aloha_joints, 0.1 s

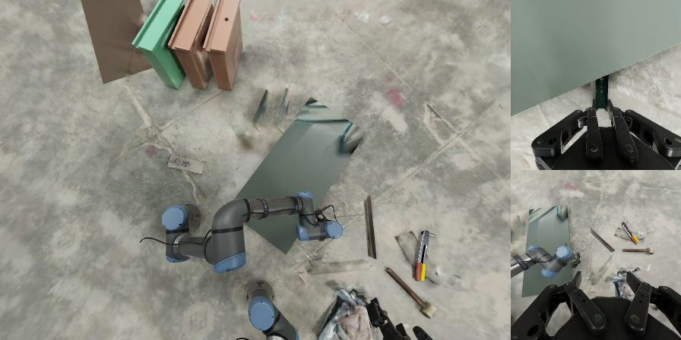R joints -93 -65 -86 -91 90 -3, 368 -453 556, 46 -3 -89, -2 -100 2, 87. L joints -129 -134 -76 -60 88 -115, 485 -278 20, -1 -3 -100, 97 -26 0, 24. Camera 304 33 1230, 14 14 -98, 70 -71 0
[-2.254, -2.341, -1.321, -1.042, 1.537, -2.004, 0.27, -1.618, -1.137, -1.509, -1.586, 1.566, -0.048, 1.00]

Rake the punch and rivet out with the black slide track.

[-2.239, -2.360, -1.283, -1.064, 1.529, -1.829, 0.00, -1.618, -1.137, -1.509, -1.586, 1.566, -0.048, 1.00]
